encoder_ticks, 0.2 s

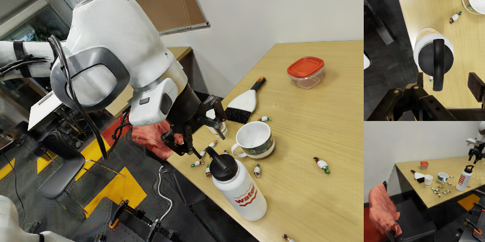R joints -11 -2 -29 -129 -1 129 80, 396 -337 316, 2 0 -100, 85 -53 2, 62. Camera 193 -622 647, 45 70 -55, 49 -71 -50
1924,2020,1715,579,2034,3515,2962,62

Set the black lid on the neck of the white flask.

1924,1973,1724,620,2006,3418,2998,84
